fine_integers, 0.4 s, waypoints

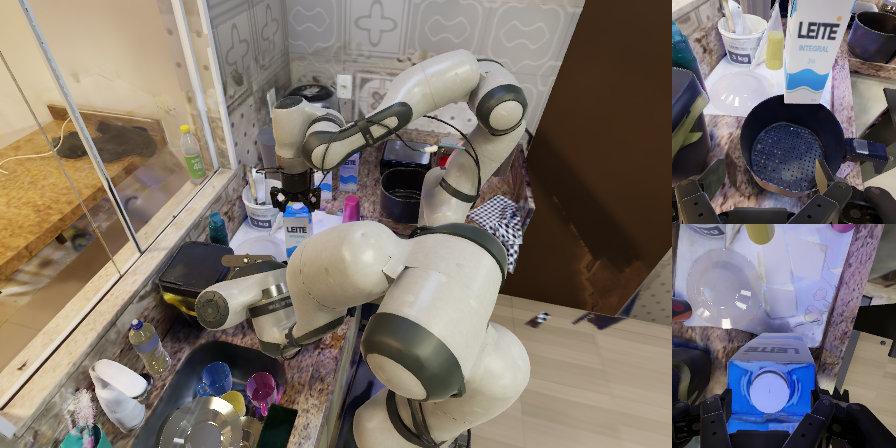R 402 -182 299, 0 0 -100, -97 -22 0, 70. L 418 37 226, 8 -71 -69, -98 -18 7, 89. Camera 72 623 1031, 19 -72 -66, -97 -26 0
40244,-18181,29938,-24581,19552,13,6981,41768,3735,22580,19288,-15511,7503,8920

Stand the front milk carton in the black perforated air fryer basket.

41427,-9288,30089,-23108,21303,31,2997,41492,2553,20653,18484,-15464,7934,8920
